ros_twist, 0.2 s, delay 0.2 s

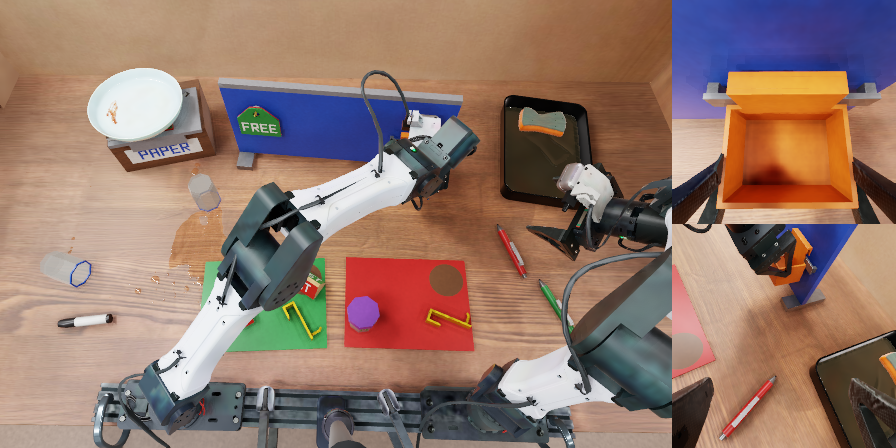R 303 -354 181, 56 55 -62, 81 -52 27, 94. L 439 -151 98, 66 -8 -75, -9 -100 2, 76. Camera -47 1 799, 45 0 -89, 1 -100 1

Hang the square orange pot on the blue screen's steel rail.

right_twist: {linear: {x: 0.000, y: 0.000, z: 0.000}, angular: {x: 0.00, y: 0.00, z: 0.00}}
right_gripper: {position: 0.095}
left_twist: {linear: {x: -0.004, y: 0.003, z: -0.030}, angular: {x: 0.05, y: 0.02, z: 0.00}}
left_gripper: {position: 0.035}
